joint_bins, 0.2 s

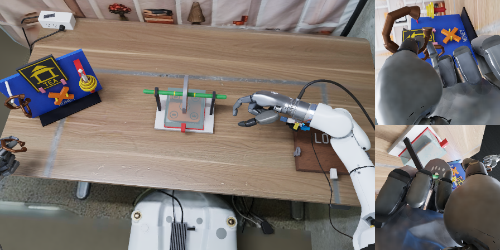R joints -29 -60 -37 -77 23 43 45, 493 -158 199, -34 66 -67, -91 -40 7, 25, tips -60 -146 231, -57 -180 230, -28 -136 138, -7 -141 132, 7 -153 121. L joints 112 52 -28 -89 -77 -13 -23, 389 535 186, 60 -78 17, 63 33 -70, 6, tips -58 159 216, -59 175 217, -32 148 126, -15 158 120, 5 161 111. Camera 110 -17 1036, 39 2 -92, 5 -100 0

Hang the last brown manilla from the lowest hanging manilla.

128 128 128 128 128 128 128 75 128 128 128 128 128 128 128 128 128 128 128 128 128 128 128 127 130 124 116 98 160 152 0 128 128 128 128 128 128 128 128 128 128 128 128 128 128 128
